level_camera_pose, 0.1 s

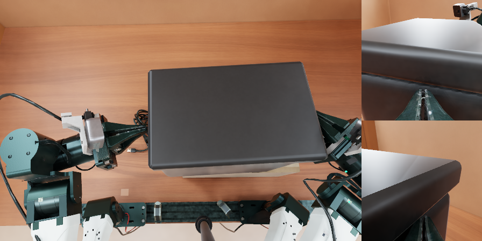R 247 417 157, -64 -6 77, 77 1 64, 0. L -85 414 120, 95 0 31, 31 -1 -95, 0. Camera 785, -2 95 32, 100 2 0
R562604289436494577577501564000 L479604280595500531531499405000

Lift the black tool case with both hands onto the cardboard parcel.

R563604289437496577577502564000 L478604281595500531531498405000
